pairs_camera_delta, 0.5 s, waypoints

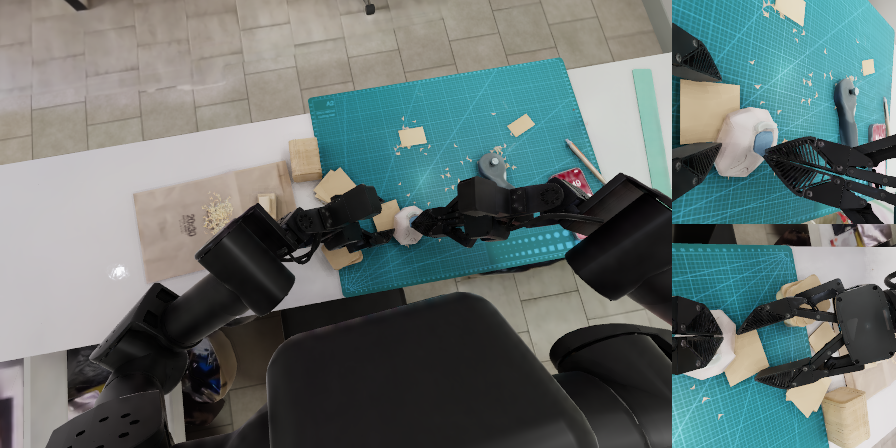R 164 3 659, -58 12 80, 5 -98 19, 0. L 98 -14 706, 69 -11 72, 32 93 -17, 58. Camera 719, 0 -18 -98

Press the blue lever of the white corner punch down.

R: position x=-7 y=+0 z=+9 rotation rx=+0.4 ry=-0.4 rz=+0.0 grip=+1 | L: position x=+0 y=-1 z=+0 grip=-4
